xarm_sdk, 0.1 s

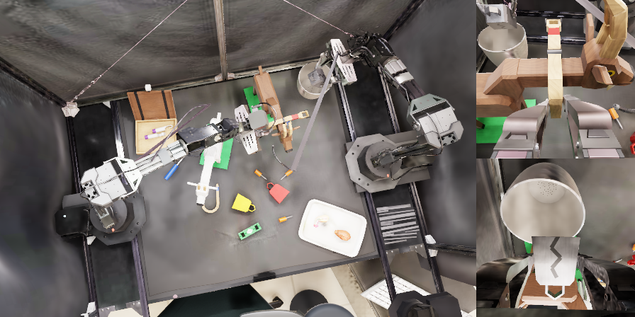R 310 -309 174, -7 47 -88, -99 -16 -1, 51. L 167 -97 195, 7 -77 -64, -100 -9 0, 13. Camera -89 61 1346, 15 -4 -99, -19 -98 1
right.set_servo_cartesian([309.9, -308.9, 174.1, -179.2, 28.6, -80.3])
right.set_gripper_position(600)
left.set_servo_cartesian([167.3, -96.7, 194.8, -179.7, -50.4, -84.9])
left.set_gripper_position(158)

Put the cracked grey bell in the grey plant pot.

right.set_servo_cartesian([325.3, -313.4, 145.1, -179.7, 25.7, -80.6])
right.set_gripper_position(480)
left.set_gripper_position(0)
